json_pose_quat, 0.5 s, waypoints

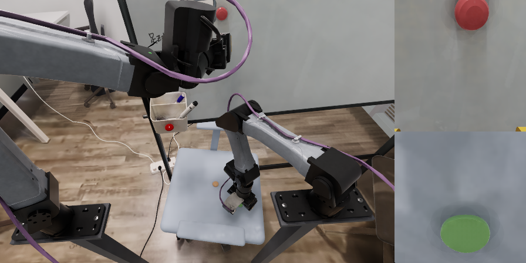R 184 -200 530, 0 0 -100, 75 66 0, 67. L 307 -77 1203, 94 -31 -16, -29 -95 11, 53. Camera -166 -35 1418, 66 1 -75, -5 -100 -6
{"right": {"position": [0.184, -0.200, 0.530], "rotation": [0.000, 0.414, 0.910, 0.001], "gripper": 0.067}, "left": {"position": [0.307, -0.077, 1.203], "rotation": [0.138, 0.756, -0.079, 0.635], "gripper": 0.053}}

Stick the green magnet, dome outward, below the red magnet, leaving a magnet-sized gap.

{"right": {"position": [0.181, -0.199, 0.497], "rotation": [-0.002, 0.415, 0.910, -0.001]}, "left": {"gripper": 0.054}}
